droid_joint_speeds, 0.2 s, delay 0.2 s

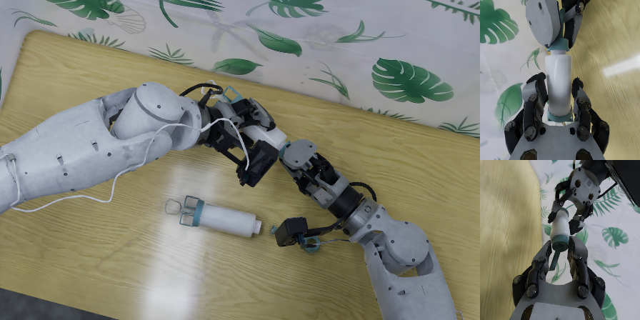R joints -70 -60 52 -78 -134 6 -39, 444 -29 124, 45 89 1, 28 -15 95, 32. L joints 29 -53 -16 -90 95 -39 -6, 474 33 126, 30 -61 -73, -72 36 -59, 46. Camera 225 -2 1170, 18 5 -98, 25 -97 0

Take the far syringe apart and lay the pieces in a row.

[-0.06, 0.16, -0.02, -0.11, -0.40, 0.36, 0.20, 0.86, 0.00, 0.00, 0.00, 0.00, 0.00, 0.00, 0.00, 0.74]
